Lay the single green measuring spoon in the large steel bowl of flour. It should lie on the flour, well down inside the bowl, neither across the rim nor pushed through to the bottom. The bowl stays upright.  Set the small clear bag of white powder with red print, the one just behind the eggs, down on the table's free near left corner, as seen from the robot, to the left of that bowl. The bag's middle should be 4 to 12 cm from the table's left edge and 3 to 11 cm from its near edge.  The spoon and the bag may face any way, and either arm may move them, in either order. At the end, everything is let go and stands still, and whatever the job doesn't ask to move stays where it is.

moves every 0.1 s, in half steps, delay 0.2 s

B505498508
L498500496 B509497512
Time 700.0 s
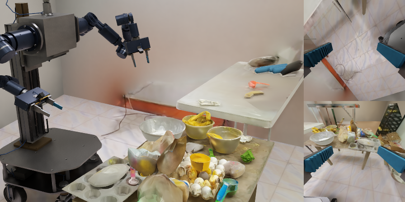C521 R390661630587535466464500407092e259639681 L488653822522597493411517457092e462627873 E500541

L498500496 B514495516
B517494519
L499500496 B519493521
L499500496 B519493521
B520493521
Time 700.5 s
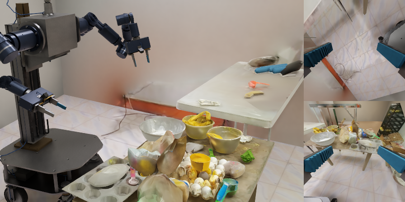C521 R397661630588535469467500406092e263639677 L489653824522597494413517454092e461627874 E500541

B520493521
B520493521
B520493521
B519493521
B519493521
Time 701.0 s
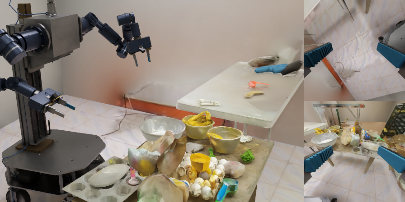C521 R409661629590535473471500404092e273639669 L490653827522597495415517450092e461627876 E500541

B519493521
B519493521
B519493521
B519493521
B519493522
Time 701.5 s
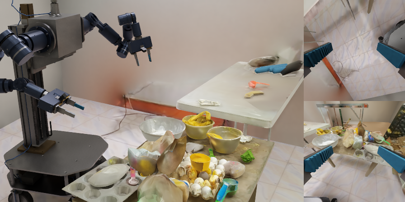C521 R419661628591535477476500403092e281639663 L492653830522597496418517446092e460627878 E500541

B520493522
B520493521
B520493521
B520493521
B519493521
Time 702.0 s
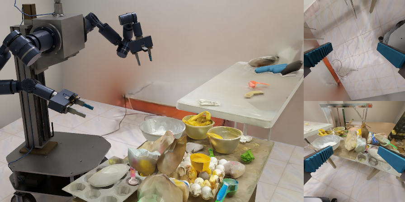C521 R432661629592535482481500402092e293639655 L494653834523597497421517441092e459627880 E500541

B519493521
B519493521
B519493521
B519493521
B519493522
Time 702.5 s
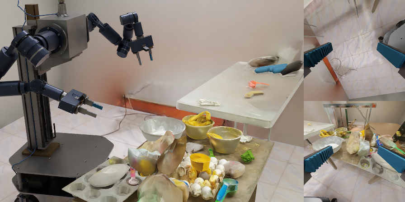C521 R444661629593535487486500401092e303639649 L495653838523597498424517438092e459627882 E500541

B519493521
B519493521
B519493521
B519493521
B519493521
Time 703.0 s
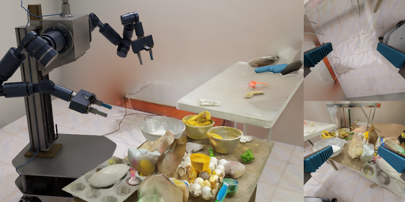C521 R454661630593535491490500400092e312639644 L496653841523597499426517434092e458627883 E500541

B519493522
B519493521
B519493521
B519493521
B519493521
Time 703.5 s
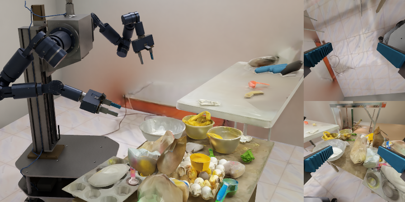C521 R466661632593535496496500400092e324639639 L497653845523597500430517430092e456627885 E500541

B519493521
B519493522
B519493522
B519493521
B520493521
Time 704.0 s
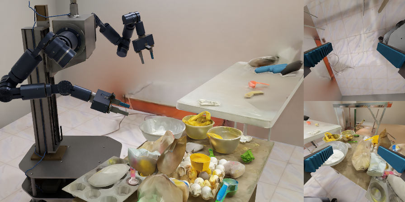C521 R477661635593535500500500400092e335639634 L498653848523597501434517427092e455627886 E500541

B520493521
B520493521
B520494521
B519494521
B519494521
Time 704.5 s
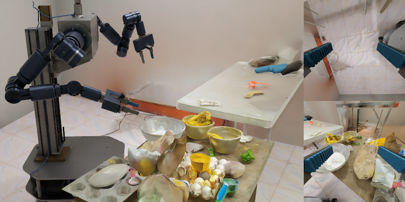C521 R489661637593535505505500400092e347639629 L498653851523597502437517424092e454627888 E500541

B519495521
B520495522
B520495522
B520495522
B520494521
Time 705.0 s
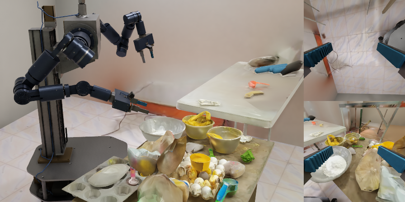C521 R498661640593535509510500400092e357639626 L499653855523597503441517421092e453627889 E500541

B520494521
B520494521
B520494521
B520495521
B520495521
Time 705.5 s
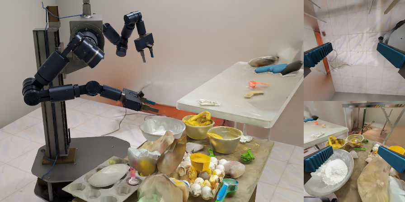C521 R510661644592535514515500401092e370639623 L499653859522597505445517418092e451627890 E500541

B520495521
B520495521
B520494521
B520494521
B520494521
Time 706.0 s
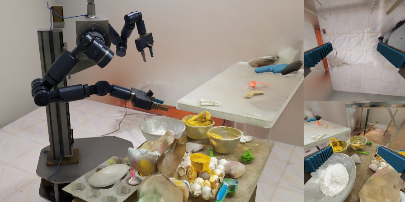C521 R521661649592535519520500402092e382639620 L499653862522597506449517416092e450627891 E500541

B520495521
B520495521
B520495521
B520494522
B520494522
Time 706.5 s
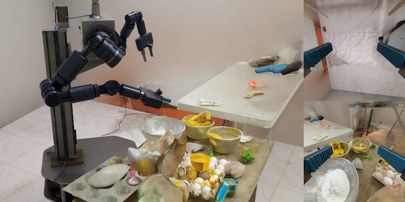C521 R530661653591535523524500403092e392639619 L499653865522597507453517413092e449627892 E500541

B520494522
B520494521
B520494521
B519495521
B519495521
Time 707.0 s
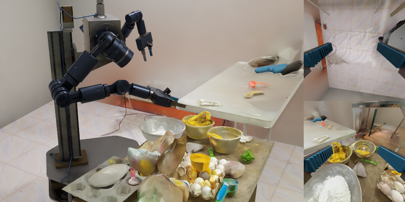C521 R540661659589535527529500404092e405639617 L499653869521597508457517411092e447627894 E500541

B519495521
B520494521
B520494521
B520494521
B515496516
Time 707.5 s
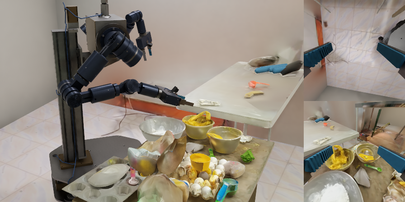C521 R550661664588535532534500406092e416639616 L498653873521597509462517409092e445627895 E500541

B510497510
B506499506
hold
hold
hold
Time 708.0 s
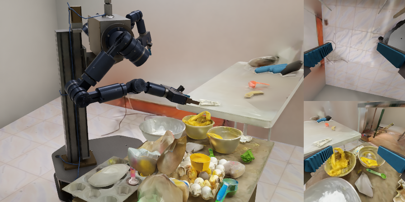C521 R556661668587535534537500407092e424639616 L498653875521597510465517408092e444627895 E498542

E280560
E280560
E323524
E392501
E465500
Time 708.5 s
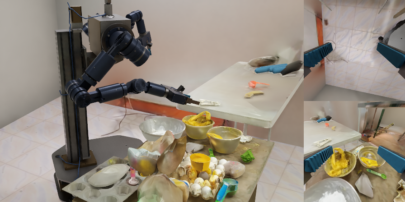C521 R557661669587535535537500407092e425639616 L498653875521597510465517408092e444627895 E473553

hold
hold
hold
R501502497501502502500
R502504495502504504500
R505510487507510510500
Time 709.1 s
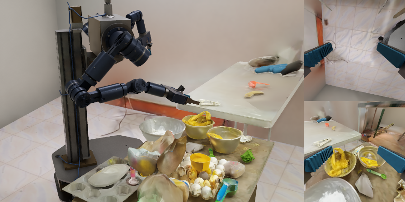C521 R557661668587536534536500407092e426639616 L498653875521597510465517408092e444627895 E456553

R509512481511514515500e528514475
R513516475516520522492e544526470
R516520467515524524492
R516520467520526526492
R516520467521526528494
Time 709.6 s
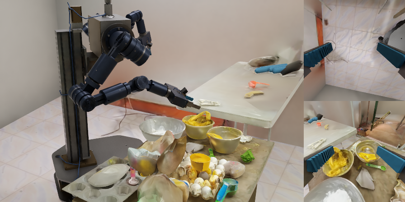C521 R559665662585547524520515403086e434646615 L498653875521597510465517408092e444627895 E456553

R515518470519528529493
R515516470519528529494
R516514471521526528493e602550511
R516514471520528526494e608540508
R514514472518526527493
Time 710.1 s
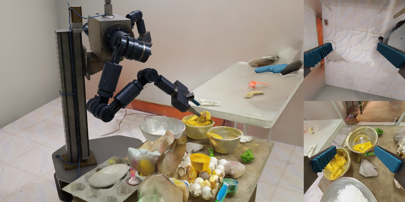C521 R563670654574566515487535407074e455660620 L498653875521597510465517408092e444627895 E456553

R515516474521526528494
R514514472521528528494
R514514472519528529495
R515514474518526527493
R515514474520526526494
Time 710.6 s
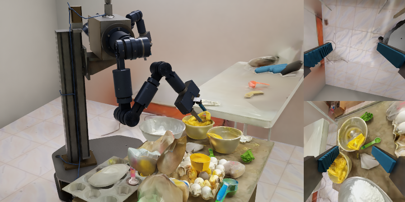C521 R566675646557581511454543422066e482666624 L498653875521597510465517408092e444627895 E456553

R513516475521528528493
R513514475519528529494
R514514472519526529494
R514516472521528528495e552482484
R514516472521528528493e543478473
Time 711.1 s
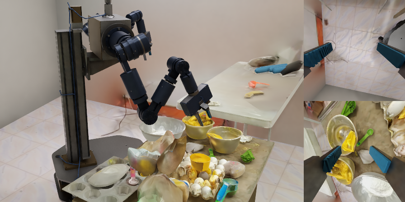C521 R570679640539591514428540443057e500665627 L498653875521597510465517408092e444627895 E456553

R513516470519526529494
R514516472521528528492
R514518472520528526493e530478470
R515522474518526527493e522476460
R514526472518524527494
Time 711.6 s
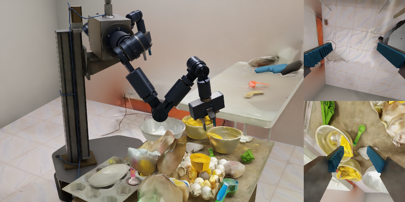C521 R573684633518595524407525472046e513660624 L498653875521597510465517408092e444627895 E456553

R515536478519524524493
R514546483517524525494
R511558495513520520495e500492480
R509566507510514513500e487500486
R502554510505506507500
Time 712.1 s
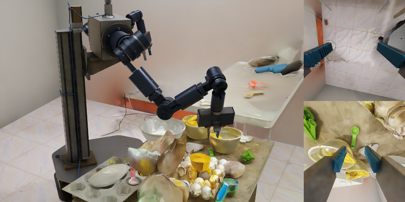C521 R576694627502593537400504496036e518655618 L498653875521597510465517408092e444627895 E456553

R501536513
R499518509
R499506503
hold
hold
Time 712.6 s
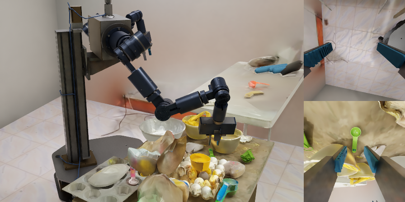C521 R577703629500591540400500501035e515656617 L498653875521597510465517408092e444627895 E456553

R502520504500506500500
R501540508500510500500
R499554513501510502500
R499558518501508502500
R499550518
R500542515
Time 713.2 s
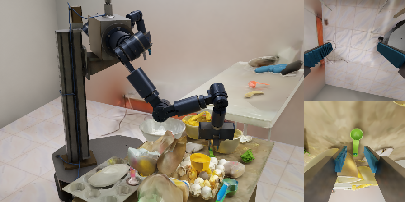C521 R578713632503591540400500507035e512659620 L498653875521597510465517408092e444627895 E456553

R501528513
R499518509
R500510504
R500504500
hold
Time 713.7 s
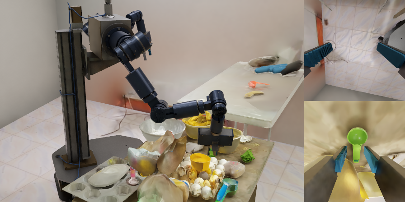C521 R578720634503591541400499509035e511660622 L498653875521597510465517408092e444627895 E456553

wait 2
R498502501
R498504501
hold
R502504499
R500504500
R500504500
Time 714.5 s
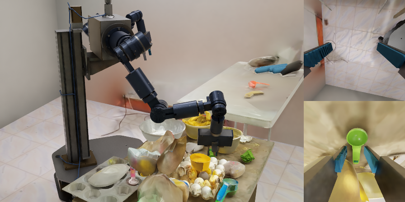C521 R578721634503591541400499509035e510660622 L498653875521597510465517408092e444627895 E456553

R500504500
R500500500
hold
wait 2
R500500500500500500467
R500498500500500500467
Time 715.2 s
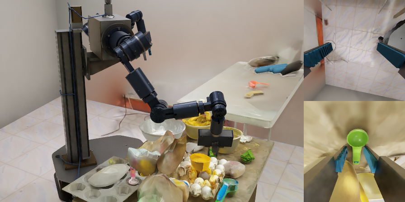C521 R578721634503591541400499509033e510660622 L498653875521597510465517408092e444627895 E456553

R500500500500500500484
R500500500500500500486
R500500500500500500486
R500500500500500500486
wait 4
R486486497
R472472497
R456454495
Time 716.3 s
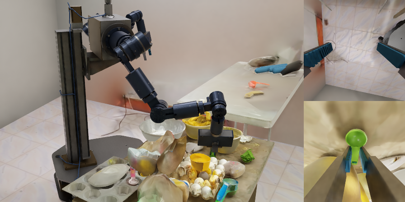C521 R577720634503592540400500508015e509661622 L498653875521597510465517408092e444627895 E456553

R447440494
R454412494
R467390494
R460392513499490498490
R445402530500480500490
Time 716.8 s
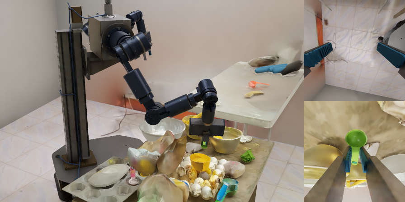C521 R566703633502591540400499508015e505662620 L498653875521597510465517408092e444627895 E456553

R431444551500468500490e491494478
R421480571499458498490e466502476
R412496574500454500490
R417498575501454502490
R417500576501454502490e478504500
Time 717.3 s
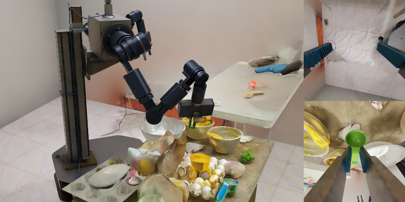C521 R548686648491592539402500478015e504661618 L497653875521597510465517408092e444627895 E456553

R417500577500454500490e480500489
R418506572500456500490
R421510570500458500490
R436530558500466500490e480500489
R454550541500476500490e474492463
